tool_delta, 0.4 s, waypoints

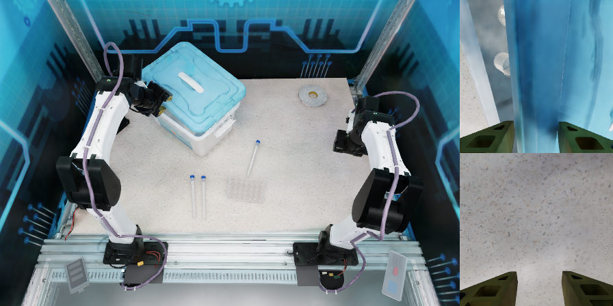R 391 820 485, 8 97 24, 97 -1 -25, 30. L -212 709 599, 37 80 48, 58 -60 55, 29. Camera 953, 0 87 50, 100 0 0

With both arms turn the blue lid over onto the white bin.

R499499501501499500501 L502472520508498491483
